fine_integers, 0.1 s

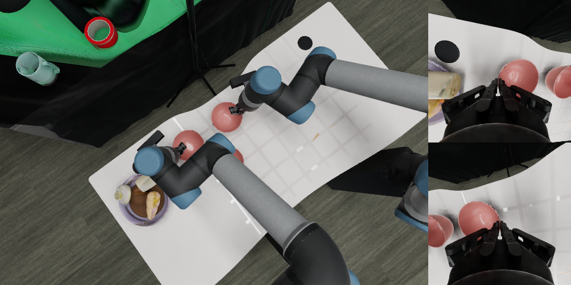R 597 66 68, 5 15 -99, -33 -93 -16, 4. L 635 352 69, 0 -17 -99, 0 -99 17, 4. Camera 492 302 1082, 9 -8 -99, -68 -73 0
59724,6607,6776,-29391,5101,-287,420,63451,35203,6924,29755,53,-29,416

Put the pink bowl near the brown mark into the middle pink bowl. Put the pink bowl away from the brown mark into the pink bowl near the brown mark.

58258,7976,12621,-29372,5095,-352,30,63871,35828,11738,29756,79,21,29
